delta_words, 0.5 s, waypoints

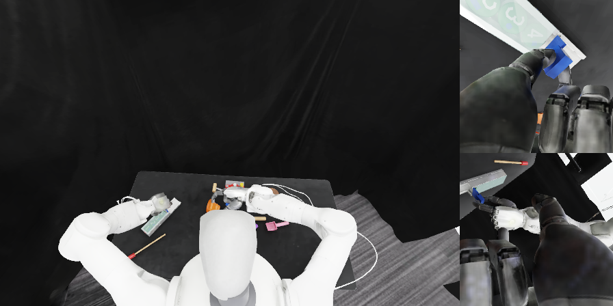R -55 993 498, -73 57 -37, 45 0 -89, 52, tips -40 -63 204, -38 -126 202, -19 -75 100, -1 -79 94, 18 -86 82. L -347 1140 572, -18 92 34, 63 -16 76, 11, tips -40 84 194, -40 105 194, -27 76 99, -7 78 93, 13 87 85. Camera 1209, 0 77 64, 100 0 0

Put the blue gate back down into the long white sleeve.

R right 0 open 2t500500500i500500500 L down 6 tipaway 0 close 11t500500500
